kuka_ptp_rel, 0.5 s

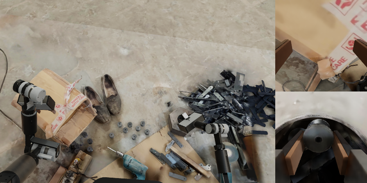R joints 123 -77 -105 -66 40 64 -36, 609 -282 56, 47 39 -79, 64 -77 0, 30. L joints -127 -90 101 -111 -13 146 -21, 491 470 335, 2 -2 -100, 2 -100 2, 74. Camera 79 -25 1445, 45 2 -89, 7 -100 1

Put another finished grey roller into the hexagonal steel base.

R: PTP_REL {A1 -0.01, A2 -0.03, A3 0.01, A4 0.01, A5 -0.04, A6 -0.10, A7 0.04}
R: GRIP(44.9)
